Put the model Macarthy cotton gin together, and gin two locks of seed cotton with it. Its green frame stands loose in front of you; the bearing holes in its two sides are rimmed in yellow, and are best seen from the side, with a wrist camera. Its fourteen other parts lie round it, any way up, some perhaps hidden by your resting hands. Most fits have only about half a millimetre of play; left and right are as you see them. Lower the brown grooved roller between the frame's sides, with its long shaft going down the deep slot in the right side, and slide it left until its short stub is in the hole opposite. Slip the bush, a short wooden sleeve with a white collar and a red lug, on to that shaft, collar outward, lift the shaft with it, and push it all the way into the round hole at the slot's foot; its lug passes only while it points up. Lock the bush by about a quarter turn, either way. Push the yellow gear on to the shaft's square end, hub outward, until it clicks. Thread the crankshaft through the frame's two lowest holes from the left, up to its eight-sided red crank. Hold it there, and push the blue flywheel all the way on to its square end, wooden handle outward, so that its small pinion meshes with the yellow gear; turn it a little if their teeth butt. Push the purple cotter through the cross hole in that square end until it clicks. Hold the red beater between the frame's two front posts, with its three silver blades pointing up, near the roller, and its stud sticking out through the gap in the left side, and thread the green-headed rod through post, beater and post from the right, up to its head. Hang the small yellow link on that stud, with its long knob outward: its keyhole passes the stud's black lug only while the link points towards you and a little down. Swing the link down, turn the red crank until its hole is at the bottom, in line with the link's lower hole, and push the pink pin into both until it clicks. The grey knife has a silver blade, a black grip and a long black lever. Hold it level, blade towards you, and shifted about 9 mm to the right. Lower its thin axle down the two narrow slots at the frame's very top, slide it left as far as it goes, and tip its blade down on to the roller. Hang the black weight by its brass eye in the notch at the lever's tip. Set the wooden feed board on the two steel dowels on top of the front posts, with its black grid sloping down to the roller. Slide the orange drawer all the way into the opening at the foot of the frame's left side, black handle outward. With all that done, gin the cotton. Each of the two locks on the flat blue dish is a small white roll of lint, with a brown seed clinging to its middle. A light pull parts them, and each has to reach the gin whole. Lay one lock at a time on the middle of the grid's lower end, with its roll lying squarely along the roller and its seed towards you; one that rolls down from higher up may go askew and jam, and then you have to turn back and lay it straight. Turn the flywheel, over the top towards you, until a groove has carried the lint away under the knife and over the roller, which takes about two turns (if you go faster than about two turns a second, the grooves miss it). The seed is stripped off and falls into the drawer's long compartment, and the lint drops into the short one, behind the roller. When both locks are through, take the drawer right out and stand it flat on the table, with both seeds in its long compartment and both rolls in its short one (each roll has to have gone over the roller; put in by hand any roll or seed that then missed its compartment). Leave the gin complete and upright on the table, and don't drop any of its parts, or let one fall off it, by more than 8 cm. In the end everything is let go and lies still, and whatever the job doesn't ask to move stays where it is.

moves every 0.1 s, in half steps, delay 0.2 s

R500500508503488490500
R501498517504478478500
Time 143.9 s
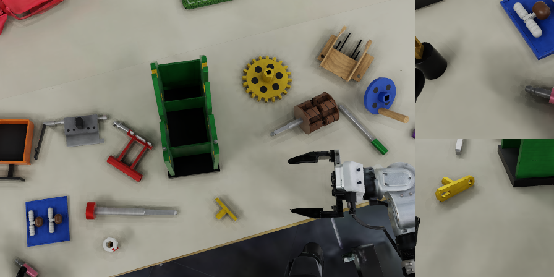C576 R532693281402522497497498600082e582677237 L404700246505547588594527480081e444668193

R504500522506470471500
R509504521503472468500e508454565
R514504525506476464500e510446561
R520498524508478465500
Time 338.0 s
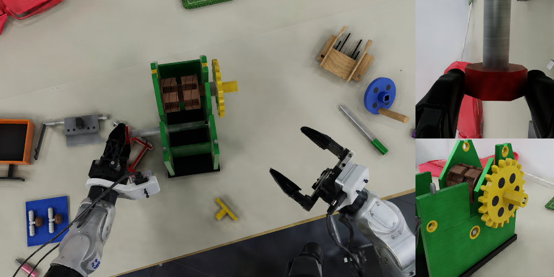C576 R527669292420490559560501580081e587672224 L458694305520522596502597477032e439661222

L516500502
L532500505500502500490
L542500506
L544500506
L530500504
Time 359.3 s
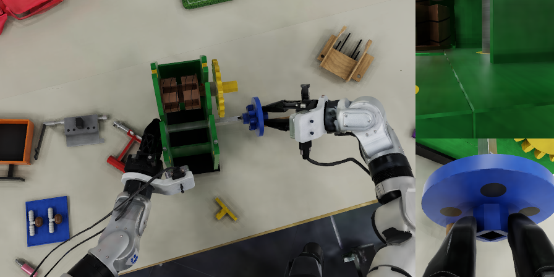C576 R520694313410542513487447583019e570667265 L473694308521524595500597476032e443665227

hold
hold
hold
hold
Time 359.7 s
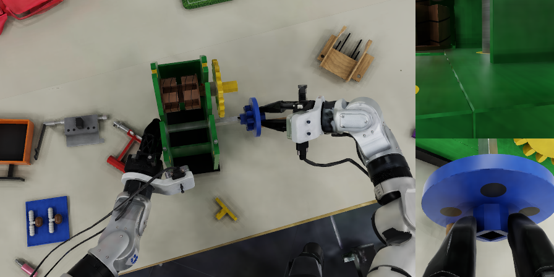C576 R519694313410542513487447584019e570667264 L473694308521524595500597476032e443665227

hold
hold
hold
hold
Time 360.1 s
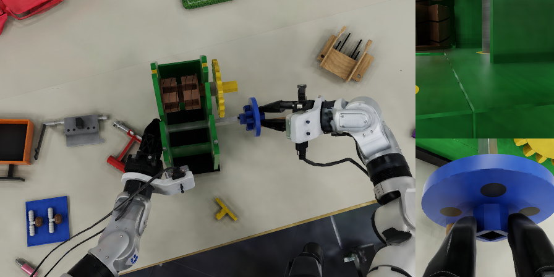C576 R519694313411543513486446583019e570667264 L473694308521524595500597476032e443665227

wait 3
R490500497
R480500496
R473500494
R473500494
R470502496
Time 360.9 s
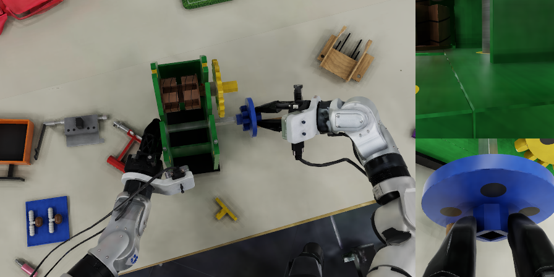C576 R517694313411543513486446583019e570667264 L473694308521524595500597476032e443665227

R472500496
R474502497
R476502495
R480500496
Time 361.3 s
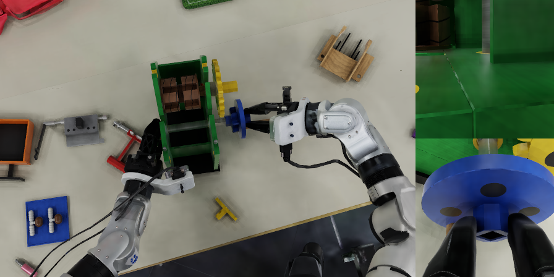C576 R512694312411543513486446583019e569668265 L473694308521524595500597476032e443665227

R484500498
R486500498
R488500499
R488500499
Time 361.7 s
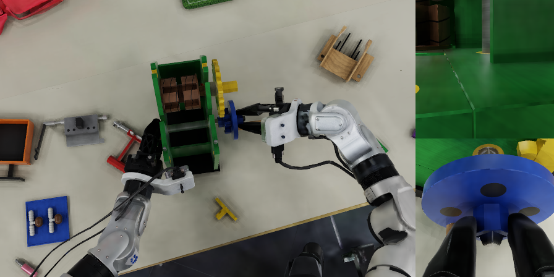C576 R509694312411543513486446583019e569668265 L473694308521524595500597476032e443665227

R488500497
R487500496
R492500498
R494500498
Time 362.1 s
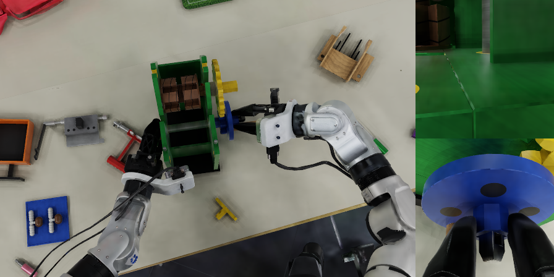C576 R507694311411543513486446583019e568668265 L473694308521524595500597476032e443665227

R494500498
R494500498
R494500498
R494500498
R494500498
R494500498
R494500498
R494500498
R494500498
R494500498
R494500498
R496500499 L504502499
R498500499 L506502500
R496500499
R492500498
R492500498
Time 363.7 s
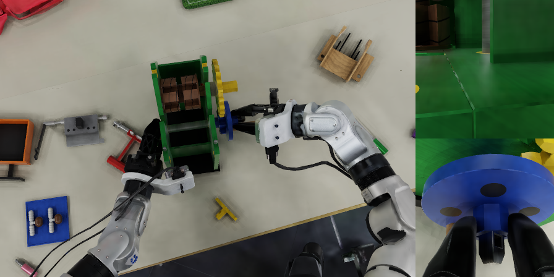C576 R507694311411543513486446583019e568668265 L473694308521524595500597476032e443665227

R494500498
R494500498
R494500498
R492500498
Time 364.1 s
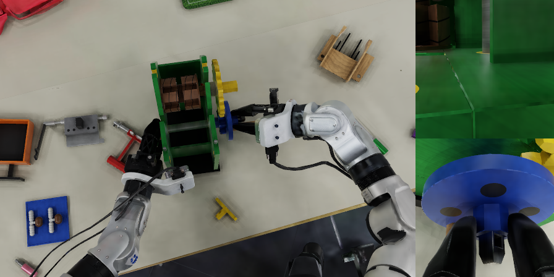C576 R507694311411543513486446583019e568668265 L473694308521524595500597476032e443665227

R494500498
R494500498
R494500498
R494500498
R494500498
R494500498
R494500498
R494500498
R496500499 L501500498
hold
L501500498500500500514
L501500498500500500508
L500500500500498500506
L498494501
L497494503
L498494501
